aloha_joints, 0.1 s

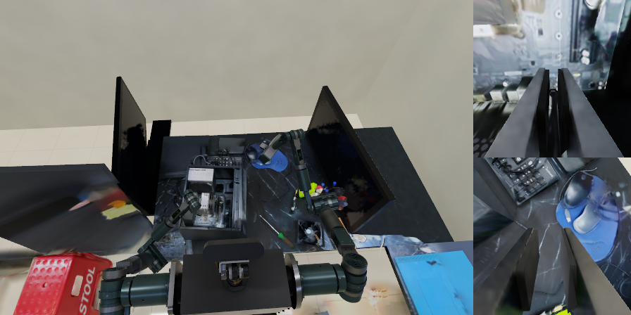R joints -35 87 78 -73 23 105 -33, 657 -196 261, 32 22 -92, 75 -65 11, 15. L joints -110 -92 141 -110 -15 126 39, 389 206 91, 0 5 -100, -99 13 1, 5. Camera -122 2 1393, 56 -3 -83, -6 -100 0
[-1.922, -1.606, 2.463, -1.922, -0.263, 2.196, 0.687, 0.07, -0.610, 1.510, 1.356, -1.274, 0.403, 1.825, -0.582, 0.19]

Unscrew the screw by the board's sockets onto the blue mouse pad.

[-1.999, -1.665, 2.428, -1.937, -0.301, 2.300, 0.665, 0.00, -0.610, 1.510, 1.356, -1.274, 0.403, 1.825, -0.582, 0.18]
